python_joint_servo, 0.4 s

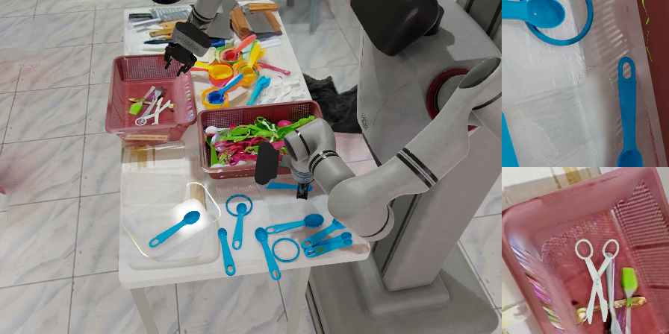R joints 34 64 -120 -81 -125 -63 147, 462 -425 158, 43 -18 -88, 79 -40 47, 31. L joints -50 -104 146 90 112 61 -234, 174 -24 44, -18 -37 -91, -30 -86 40, 21. Camera 446 683 963, -12 -65 -75, -98 18 1
right.servo_j([0.598, 1.120, -2.094, -1.407, -2.174, -1.108, 2.567])
right.gripper.move(0.031)
left.servo_j([-0.875, -1.813, 2.545, 1.578, 1.963, 1.065, -4.078])
left.gripper.move(0.021)

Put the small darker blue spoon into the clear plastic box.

right.gripper.move(0.030)
left.servo_j([-0.858, -1.886, 2.583, 1.483, 2.002, 1.011, -4.047])
left.gripper.move(0.019)
